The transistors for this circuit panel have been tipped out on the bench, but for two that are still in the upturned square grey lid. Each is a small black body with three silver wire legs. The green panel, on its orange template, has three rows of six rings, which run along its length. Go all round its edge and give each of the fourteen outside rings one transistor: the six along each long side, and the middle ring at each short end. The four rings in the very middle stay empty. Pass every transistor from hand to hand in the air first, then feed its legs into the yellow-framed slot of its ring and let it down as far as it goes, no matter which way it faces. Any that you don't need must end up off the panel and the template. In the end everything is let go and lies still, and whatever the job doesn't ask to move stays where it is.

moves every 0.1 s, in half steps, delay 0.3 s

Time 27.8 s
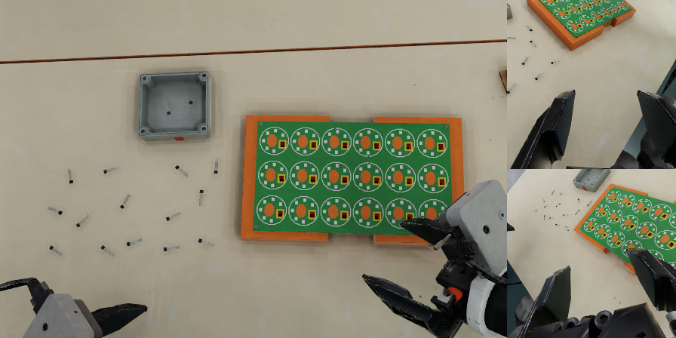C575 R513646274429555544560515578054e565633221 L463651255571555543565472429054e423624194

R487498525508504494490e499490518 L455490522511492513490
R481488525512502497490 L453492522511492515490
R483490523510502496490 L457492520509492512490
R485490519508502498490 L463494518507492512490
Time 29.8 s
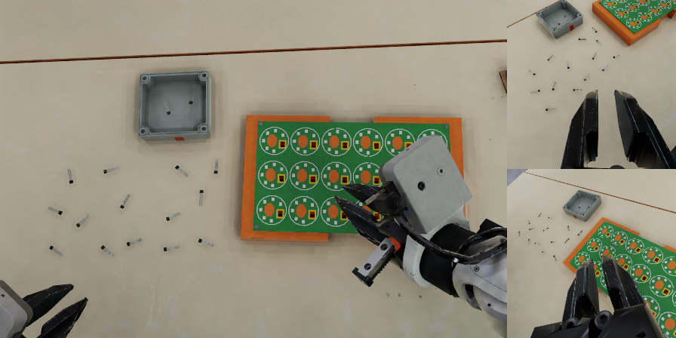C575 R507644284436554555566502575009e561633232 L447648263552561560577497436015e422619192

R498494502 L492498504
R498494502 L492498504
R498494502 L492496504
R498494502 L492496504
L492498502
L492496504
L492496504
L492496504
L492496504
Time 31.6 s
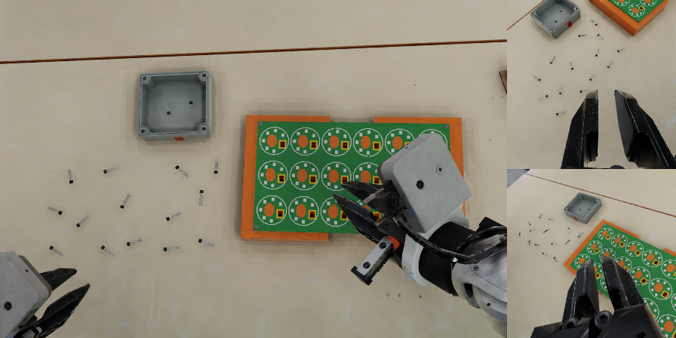C575 R507643284436553555565501576009e560633232 L447649268548571551569506428015e417614202

L483548531479506519500
L484550543479512523500
L484532549485512525500
L474550541479510529500
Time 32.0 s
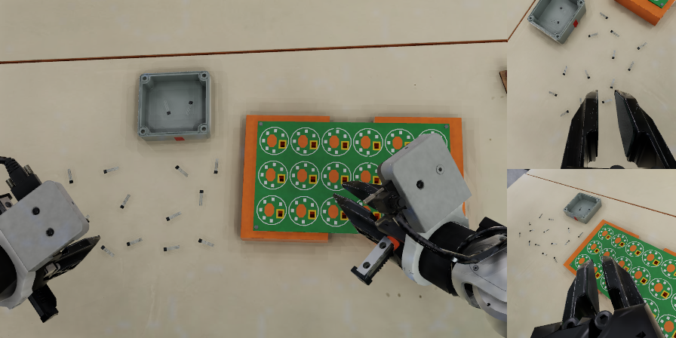C575 R507643284436553555565501576009e560633232 L448654278541583538557508419015e417608222

L476544549481512529500
Re508492498 L478530551487512523500
Re508492498 L474528541487512523500
L478522539489512520500
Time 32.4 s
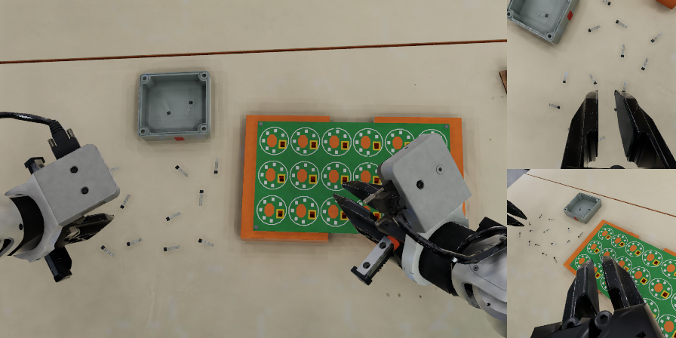C575 R507643284436553555565501576009e561633232 L449659286535590526548507412015e420612233

L484516541493512520500
L480510535495508516500
L483506529495508514500
L487502527495508512500
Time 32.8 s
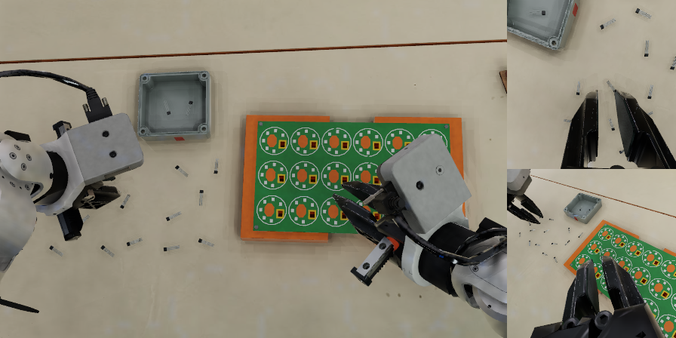C575 R506643284436553555565501576009e561632232 L448665293527595514537503407015e428614243

L489500524498506510500
L489498522498506510500
L489498520500504508500
L491498520502504506500
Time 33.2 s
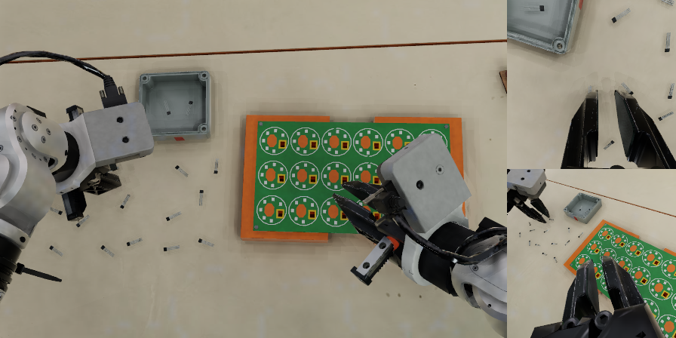C575 R507643284436553555565501576009e561632232 L448668296521598507531500405015e433615249

L491498518
L493492518
L493486516
L495484516
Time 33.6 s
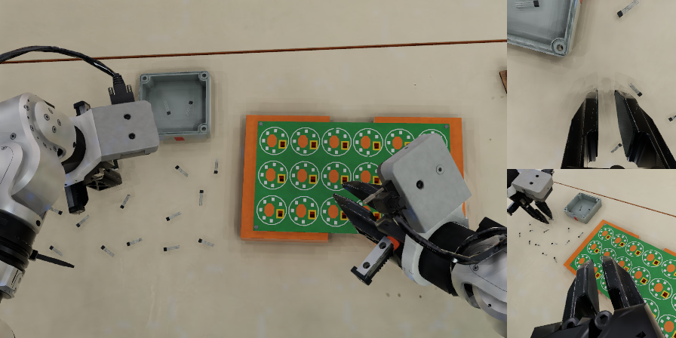C575 R507643284436553555565501576009e561632232 L447671297518598503527498404015e437615251

L497484516
L495484514
L497484514
L497482514
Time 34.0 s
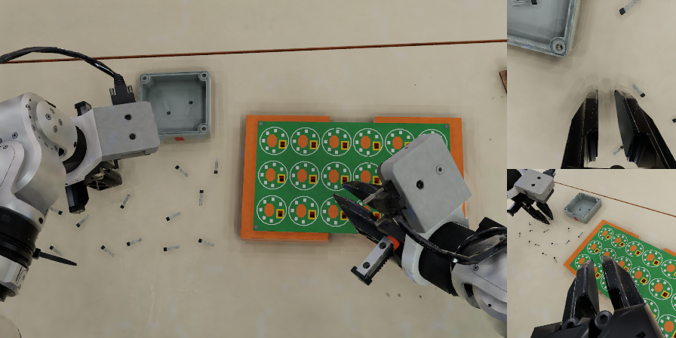C575 R507643284436553555565501576009e561632232 L447672297517598503527498404015e437616251

L495484514
L495484514
L495484514
L495484514
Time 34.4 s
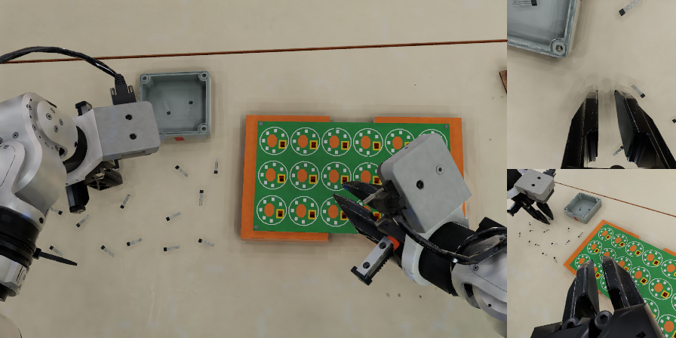C575 R507643284436553555565501576009e561632232 L447672297518598503527498404015e437616251

L495484514
L495484514
L491478522
L487472531506496502500
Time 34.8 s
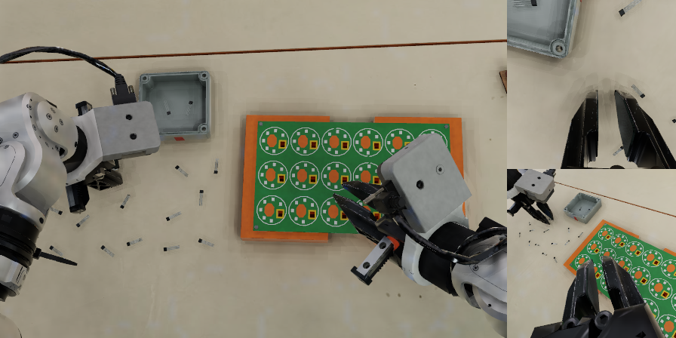C575 R507643284436553555565501576009e561632232 L447672297518598503527498404015e438615252

L489480524
L491488512
L494492506
L496492508
L496492508
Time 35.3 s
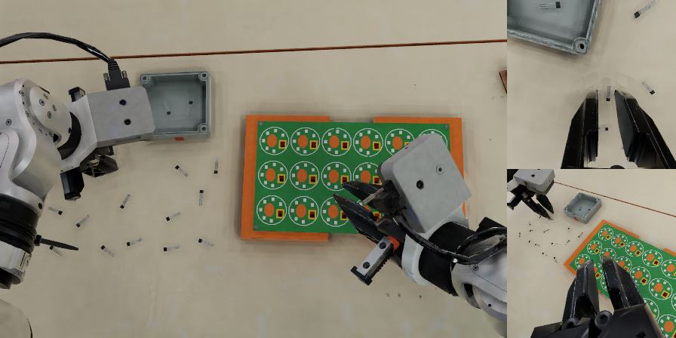C575 R507643284436553555565501576009e561632232 L446669300517598505528500404015e439614253

L496492506
L498490506
L500490508
L496490506
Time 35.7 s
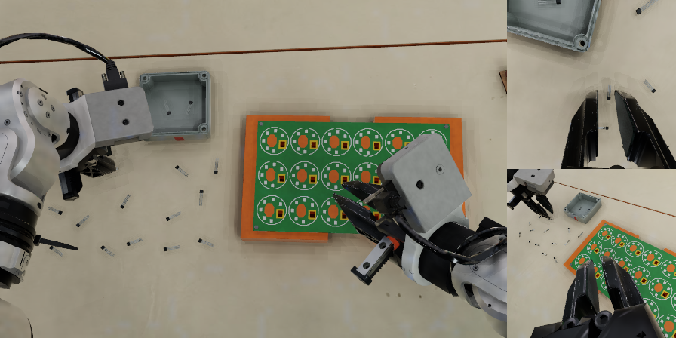C575 R507643284436553555565501576009e561632232 L445670300517598505528500404015e439614253

L496492506
L498490508
L496492506
L496492506
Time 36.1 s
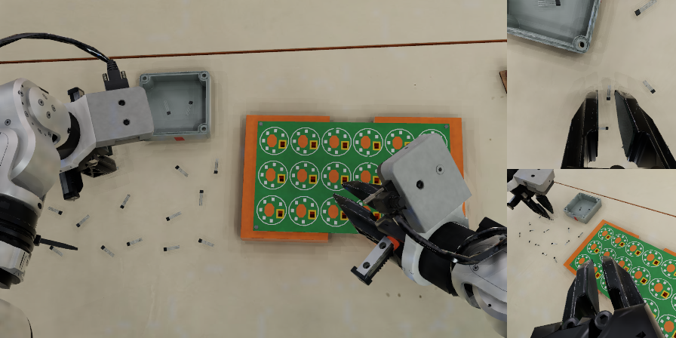C575 R507643284436553555565501576009e561632232 L446669300517598505528500404015e439614253

L498490508
L498492508
L498492508
L498490508
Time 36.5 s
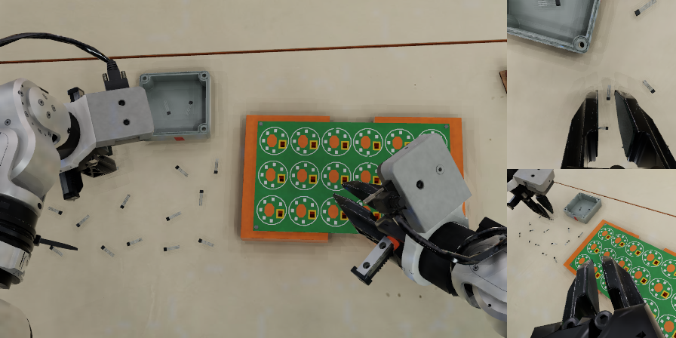C575 R507643284436553555565501576009e561632232 L446669300517598505528500404015e439614253

L498490508
L500490508
L500494504502508500500
L502498498502518500500
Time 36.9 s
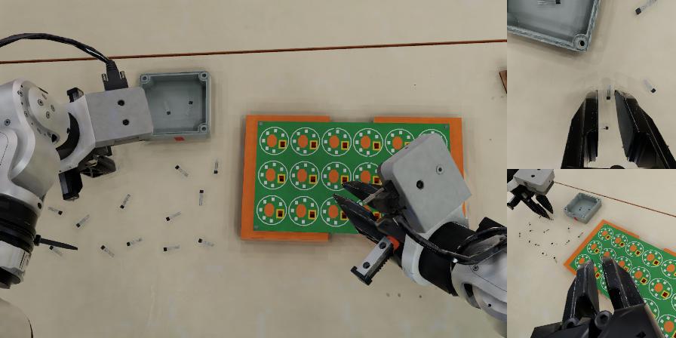C575 R507643284436553555565501576009e561632232 L445670300517598505528500404015e439614253

L502500498502520502500
L500500500502512502500
L498500504
L498504504
L498506506
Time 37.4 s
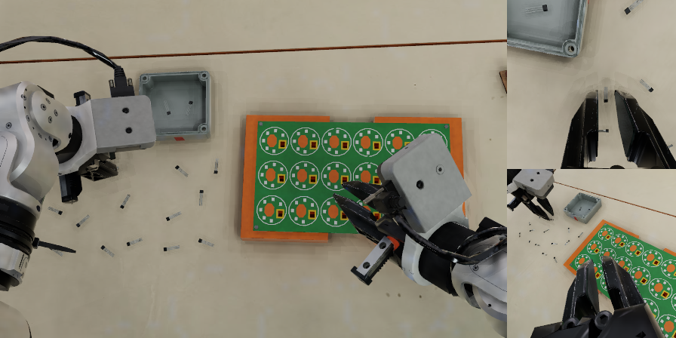C575 R507643284436553555565501576009e561632232 L446670300517598503519500402015e439615253

L498502506
L496496506
L496494506
L496492506
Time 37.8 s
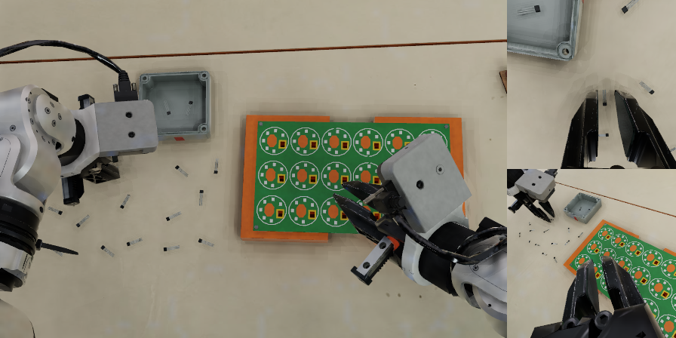C575 R507643284436553555565501576009e561632232 L446672299517598502518499402015e440615253

L496492506
L496494506
L496494506
L496494508
L496492506
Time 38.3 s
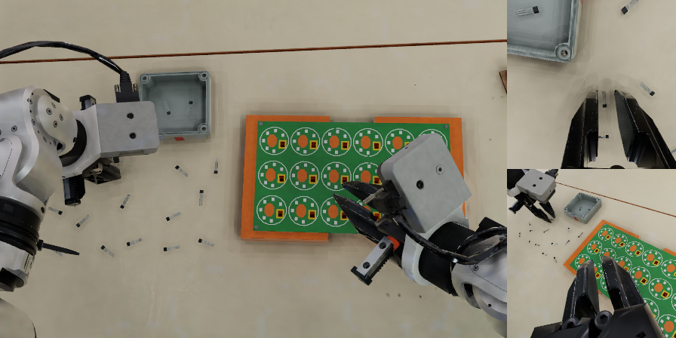C575 R507643284436553555565501576009e561632232 L446672299517598502518499402015e440616253

L494492506
L496492508
L496494506
L496492506
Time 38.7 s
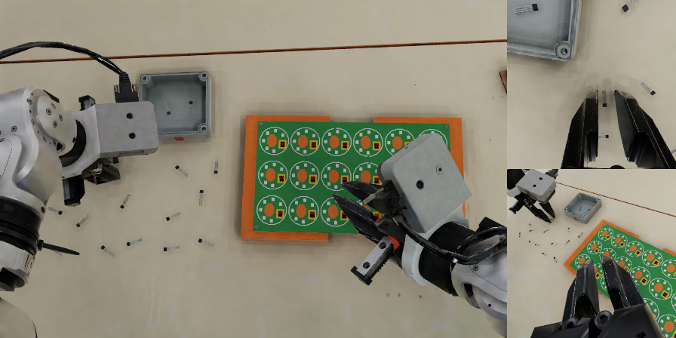C575 R507643284436553555565501576009e561632232 L446672299517598502518499402015e440616253

L498492508
L496492508
L496492506
L498492508
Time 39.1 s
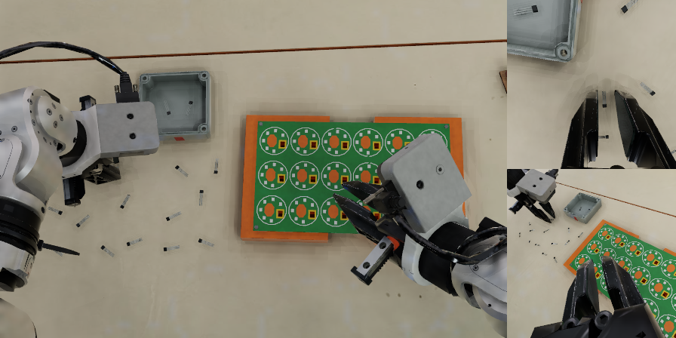C575 R507643284436553555565501576009e561632232 L446672299517598502518499402015e440616253

L498492508
L496492506
L498492506
L498492508
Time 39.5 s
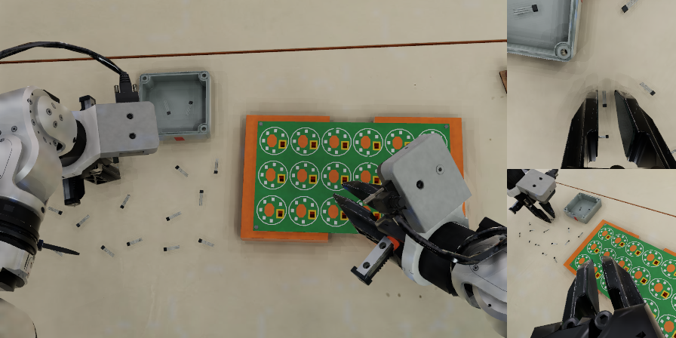C575 R507643284436553555565501576009e561632232 L446672299517598502518499402015e440616253

L496492508
L496492508
L498492508
L498492508
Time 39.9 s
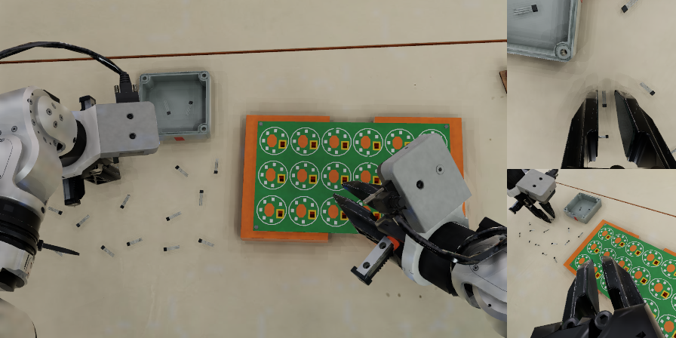C575 R507643284436553555565501576009e561632232 L446672299517598502518499402015e440616253

L498492508504500500495
L498492508504500500495
L498492508504500500494
L498492506502498500495
L498492506502498500495
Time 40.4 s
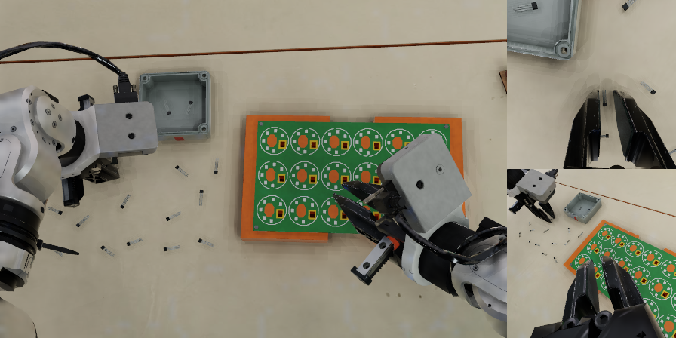C575 R507643284436553555565501576009e561632232 L446672299517598502518499402012e440616253

L498492506
L498492506
L498492506
L498492506
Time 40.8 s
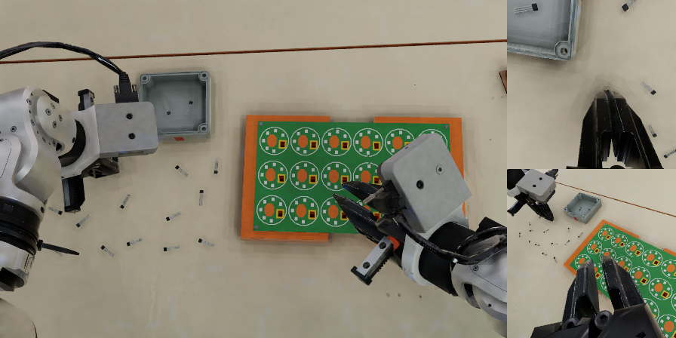C575 R507643284436553555565501576009e561632232 L446672299517598502518499402002e440616253

R498478502488498505500 L502472506508510500500
R494456502477496511500 L504454504512522501500
R490460502463494516500 L512450503516534499500
R488478499457492518500e492462544 L522458501516542497500
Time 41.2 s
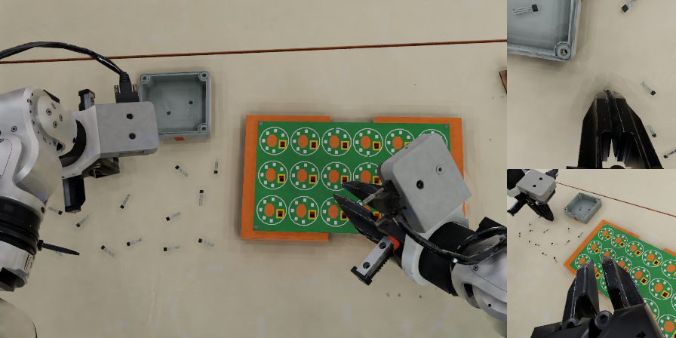C575 R506642285435553554565502576009e561631234 L446672299517598503516500401002e438615252

R484494501453492518500e498460534 L524462501518544497500
R478502501453490518500 L526462501520544499500
R468512503455490520500 L528462501522544499500
R468518505455490520500 L532462501522544499500
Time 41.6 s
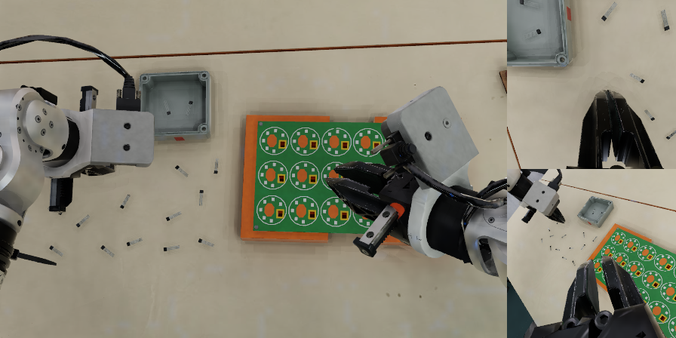C575 R505635286429556542562521576009e558627242 L447666298518598506497506400002e434613250

R466524504457492518500 L532464499522544499500
R468526509457492516500e481470529 L534464500524542499500
R468524505463492514500e481470525 L536464498524542499500
R474522505467494511500 L538464498524542501500
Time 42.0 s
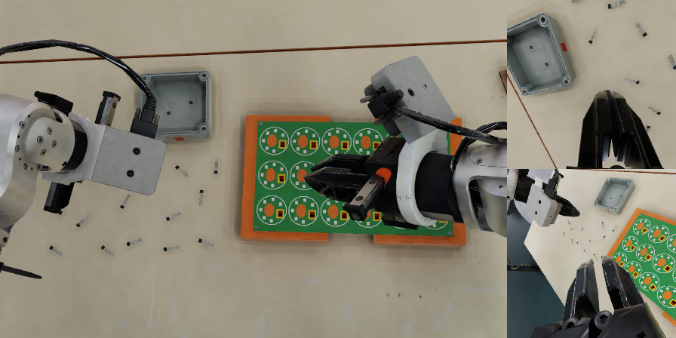C575 R499637287420556520553550569009e555621248 L453661297521597511468517407002e430611247

R478514499475496511500 L538464498524542501500
R484508501482496507500 L538466498524542501500
R492502502492498504500 L540466498524542503500
R494498502 L540466498526542503500
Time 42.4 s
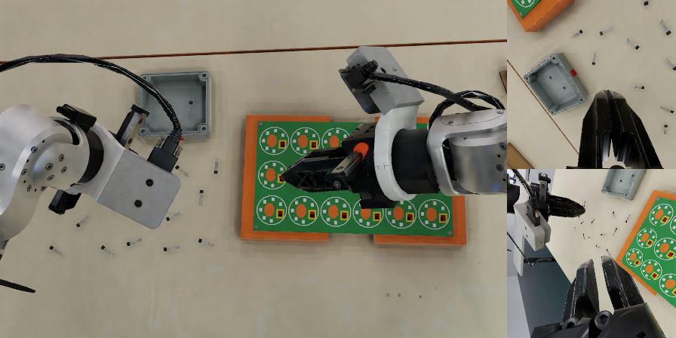C575 R494641288415553506546567559009e552617251 L459657295524596516445527421002e428610246

R496496500 L540466500526540503500
R496494500 L540466500528540503500
R496494500 L542468498528540503500e500482504
R496494500 L542468498528540505500e502484504
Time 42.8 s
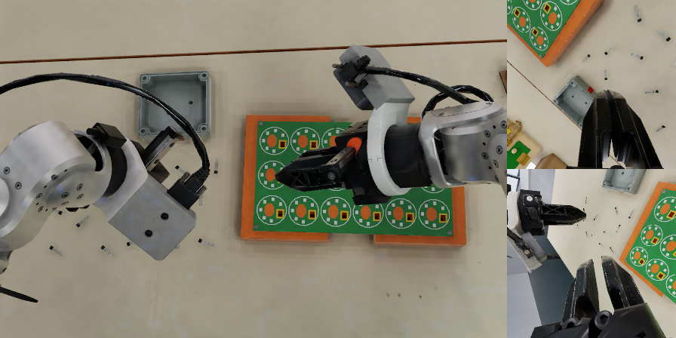C575 R493641288415552504545570556009e550617253 L465654293526595520428532439002e428609245

R496494500e506488502 L540476494526540507500
R496494500e506488502 L540480494524540507500
R496494500 L540476496526540507500
R494496500 L538476496526540507500
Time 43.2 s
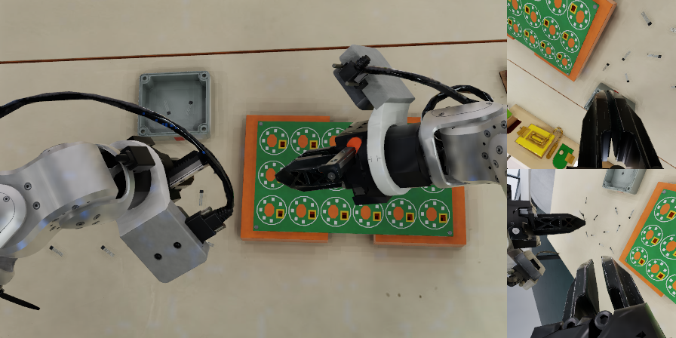C575 R493642288415552504545569556009e550616253 L473650291529592527413537467002e428607246

R498494502 L536478496526540509500
R498492500 L536480496528540509500
R498492500 L534482498528538509500
R496492500 L532482497528536509500
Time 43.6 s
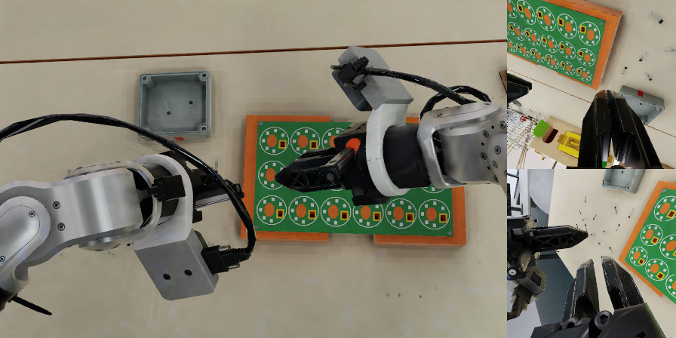C575 R493642288415552503545569556009e551615253 L479648289531590531406535495002e429607247

R496492500 L522484501520524505500
R498492500 L518486501518524505500
R496492500 L518486503518524507500
R496492500 L518486503518524507500
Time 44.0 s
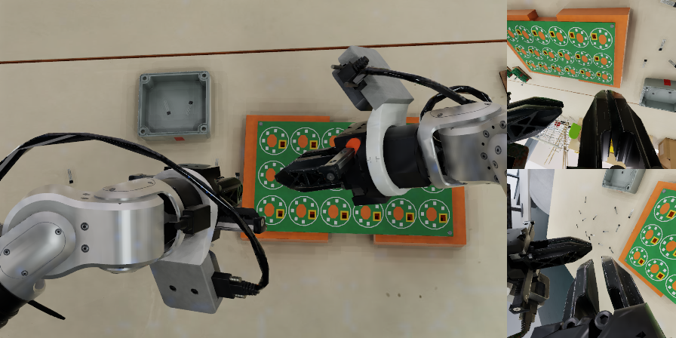C575 R493642288415553504545569556009e551615253 L485647288534587536406528520002e430606248

R496492500 L516488503520524507500
R496492500 L516488503524528509500
R496492500 L514486503520524507500
R496492500 L512486505518522507500
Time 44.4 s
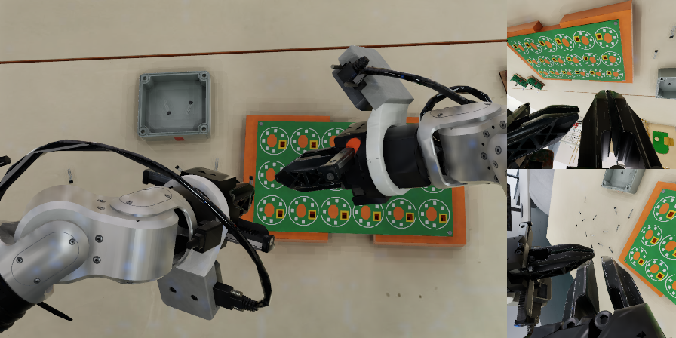C575 R493642288415552504545569556009e551615253 L487647287535586538409522535002e431606249

R498494500 L510488504518520507500
R498496500 L510490504518518505500
Re506490500 L508490504514514503500
Re506490500 L506490506510508500500
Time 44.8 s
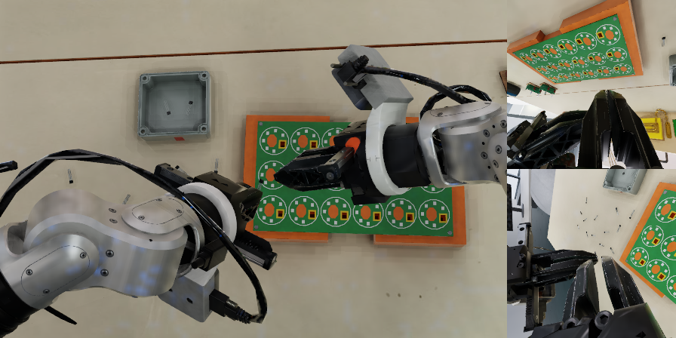C575 R493641288415552504545570556009e551615253 L489646286536584541414513550002e432606250

L504490508506502500500
R502504500 L504490508
R504502502 L502490506
R504502502 L502488508
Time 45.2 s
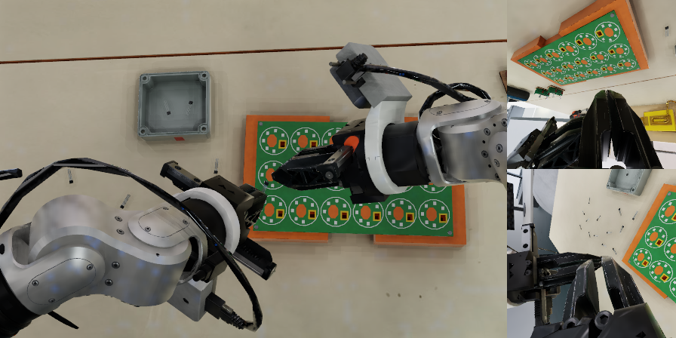C575 R492640287414551503543570557009e552614253 L490646286537582543418508556002e432606250

L502488508
L502490508
L502490508
L502488508
L502488506
L502490508
L502490508
L502490508
R496504500498500502500 L504484510
R492508500494502506500 L503480514
R492508500494502506500 L503482512
R494506498 L504488506
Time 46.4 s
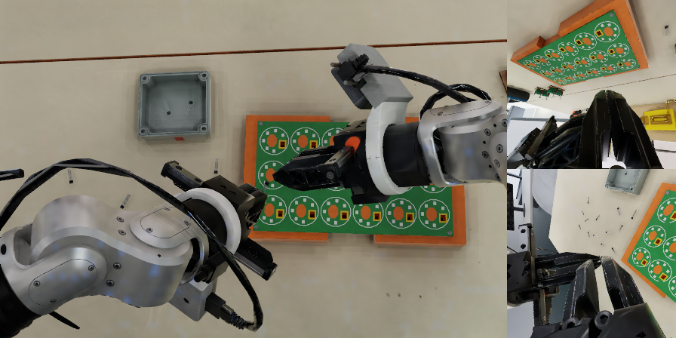C575 R493641288414551503544570556009e552614253 L490646286537582543418508556002e432606250

R498504498 L506490504
R496504496 L504494500
R496504496 L502498498
R498504496 L500500498
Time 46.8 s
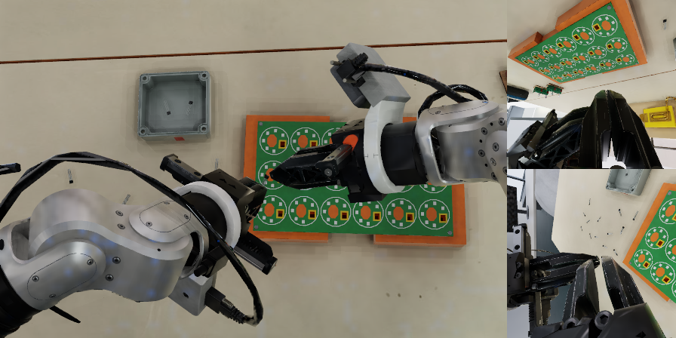C575 R492641288413549503543572555009e551614253 L490645287537582543418507556002e432605250

R498504496 L502496502
R498504496 L502492506
R498504496 L500492508
R498504496 L502492506
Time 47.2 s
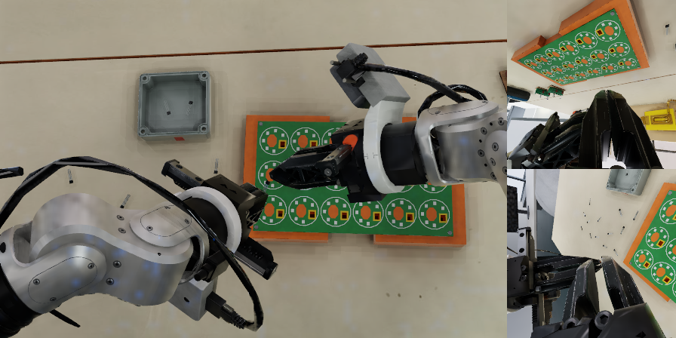C575 R492641288413549503543572555009e551615253 L490646286537583542418508556002e432606250

R498502496 L502492506
R498502498 L502492506
L502492506
L502492506
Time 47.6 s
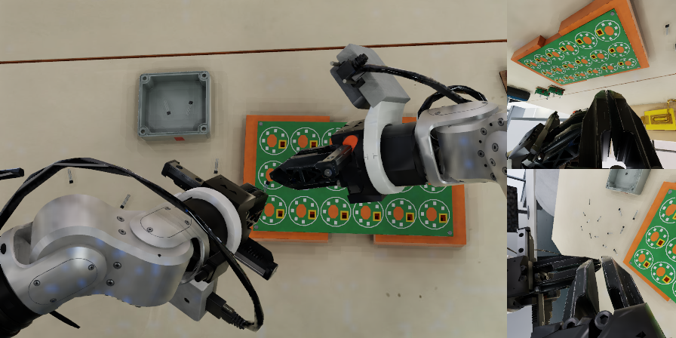C575 R492642288413549503543572554009e551615253 L490646286537582543418508556002e432606250

L502492506
L502494504
L500496504
L500496502
hold
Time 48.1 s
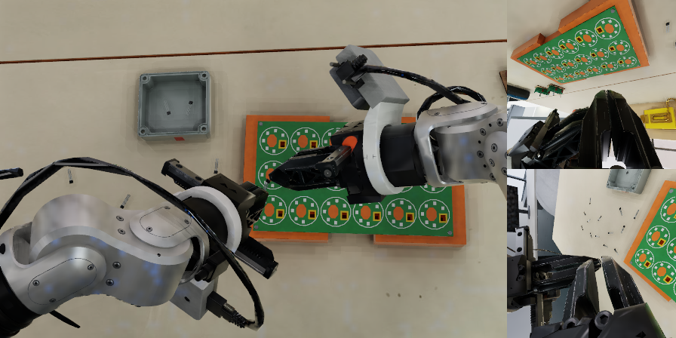C575 R492642288413549503543573554009e551615253 L490645286537582543418508556002e432606250

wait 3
R496502498502498498500
R492506498
R490508498
R488506499
R494504500
hold
hold
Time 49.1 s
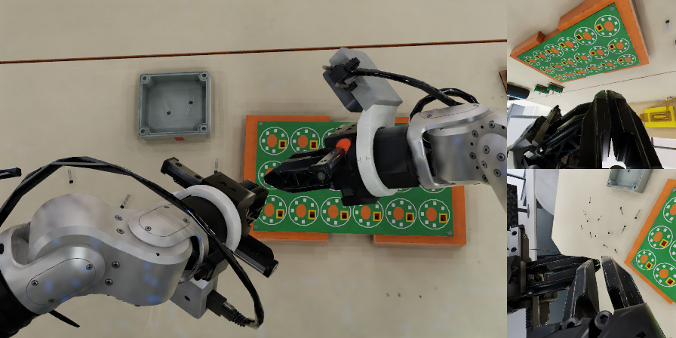C575 R491642288413549502542572555009e550615253 L490645287538582544417508556002e432606250

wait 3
R504500500
R504498500
hold
R498498498
R498498498500500500495
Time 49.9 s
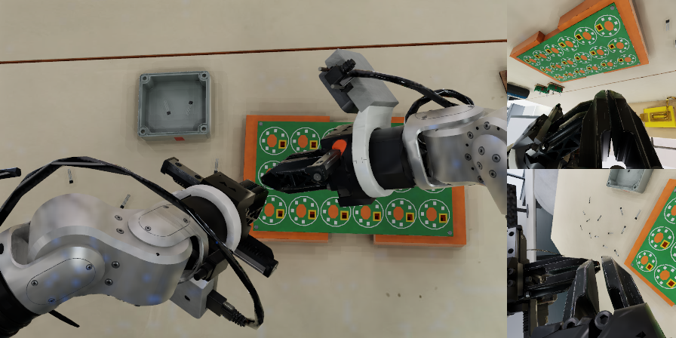C575 R490643288413550503543572555009e550616253 L490645287538582544417508556002e432606250

R498498498500500500495
hold
hold
hold
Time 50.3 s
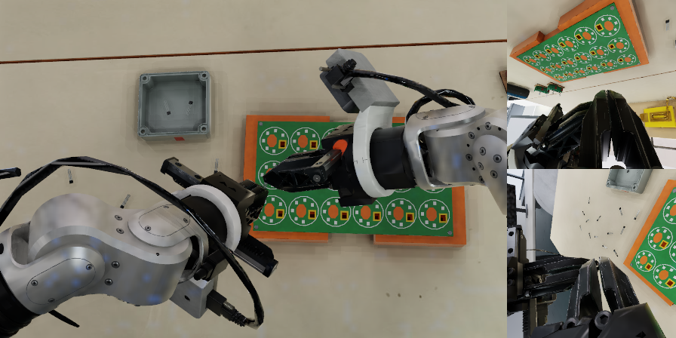C575 R490643288413550503543572555001e550616253 L490645287538582544417508556002e432606250

hold
hold
hold
hold
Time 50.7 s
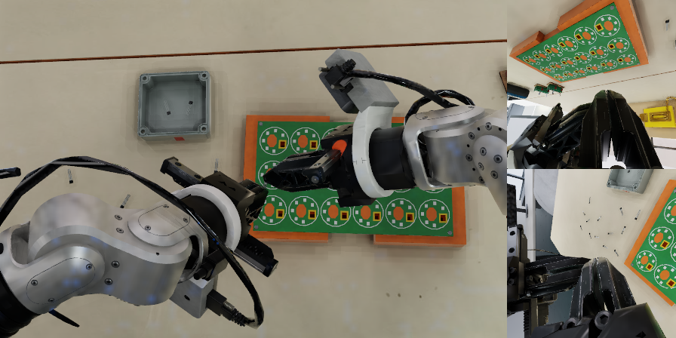C575 R490643288413550503543572555001e550616253 L490645287538582544417508556002e432606250

hold
L500500500500500500513
L500500500500500500513
L500500500500500500509
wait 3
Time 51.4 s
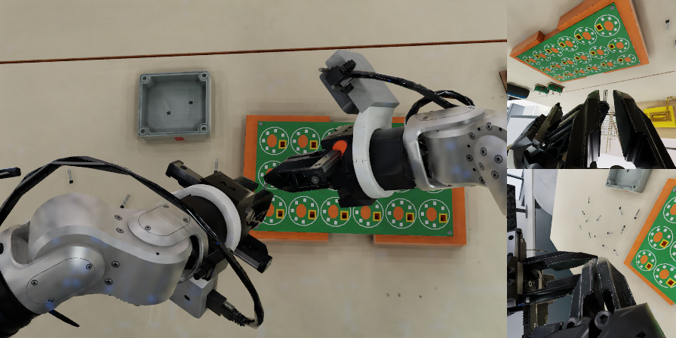C575 R490643287414550503543572555001e550616253 L490645287538582544417508556013e432605250

hold
R510498500503508488500 L488496495493510512500
R520496499505518474500 L478490491489520526500
R534494494509526476500 L460504488480526533500
R544494492513530483500 L451524484476528535500
R554496492521532489500 L438542489476528535500
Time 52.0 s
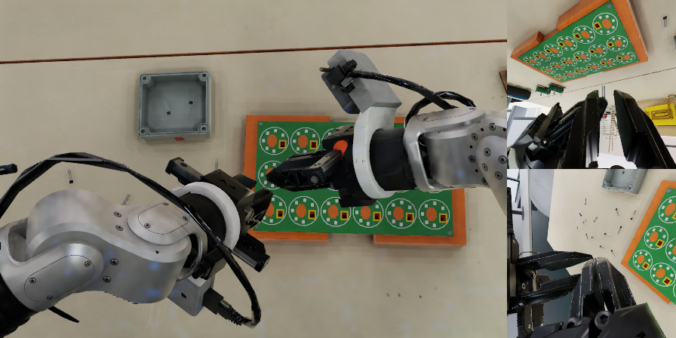C575 R492643288418557508552567553001e552617251 L489642287535584542420503560014e433604251

R554494494526532493500 L434550497478528535500
R554498496528532491500 L432558503478528533500
R552498500529532489500e527538439 L432560507481526531500
R532494503520520493500e508530462 L448542510489516522500e506486502
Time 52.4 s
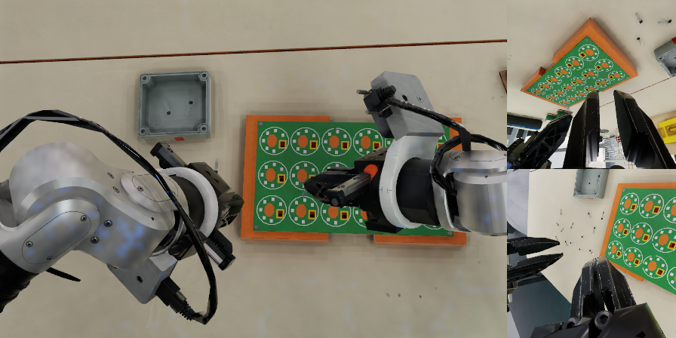C575 R502646286428563528568557546001e559622244 L480647285524594524433498574014e436600253

R536498506520522491500 L452550508487518523500e512478507
R548508502521526483500 L458564504481524521500
R538510500517520487500 L462558502485520519500
R538504504519522485500 L466552500487518517500
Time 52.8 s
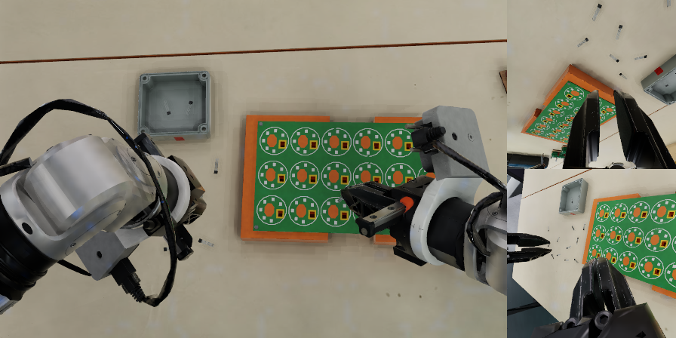C575 R508646285435562544576549543001e564627235 L473654286515598514442497582014e438600254

R546512502519528479500 L474550499485518517500
R556520499519532475500 L478548501489514514500
R556518501521532473500 L476544503493506512500
R556520501517534471500e492524462 L482526501498500506500
